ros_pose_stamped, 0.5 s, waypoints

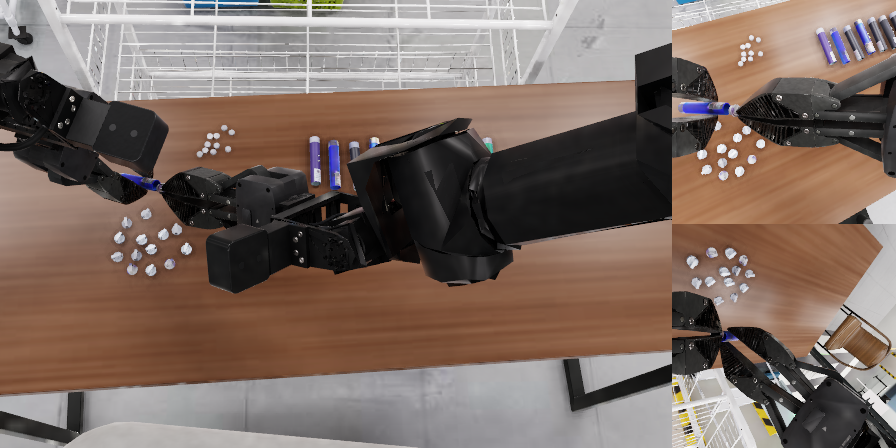R 460 112 142, 39 78 -49, 78 1 63, 2. L 481 149 127, 4 -31 -95, -92 37 -16, 13. Camera 145 -10 901, 34 -6 -94, -6 -100 5
right_pose: {position: {x: 0.4602, y: 0.1118, z: 0.1419}, orientation: {x: -0.498, y: -0.706, z: -0.498, w: 0.073}}
right_gripper: {position: 0.0017}
left_pose: {position: {x: 0.4807, y: 0.1490, z: 0.1272}, orientation: {x: 0.544, y: -0.824, z: 0.142, w: 0.069}}
left_gripper: {position: 0.0126}

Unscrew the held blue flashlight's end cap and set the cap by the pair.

right_pose: {position: {x: 0.4559, y: 0.1190, z: 0.1036}, orientation: {x: -0.524, y: -0.744, z: -0.410, w: 0.063}}
right_gripper: {position: 0.0000}
left_pose: {position: {x: 0.4894, y: 0.1689, z: 0.1234}, orientation: {x: 0.547, y: -0.822, z: 0.139, w: 0.068}}
left_gripper: {position: 0.0000}
